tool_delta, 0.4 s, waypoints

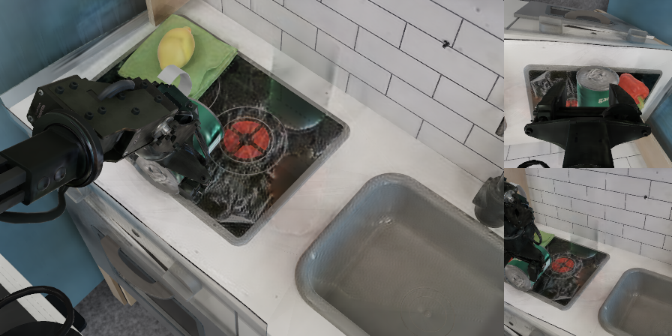R -82 494 308, -5 94 33, -83 -22 51, 51. Camera 578, 0 85 52, 100 0 0

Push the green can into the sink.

R463529519538527500499
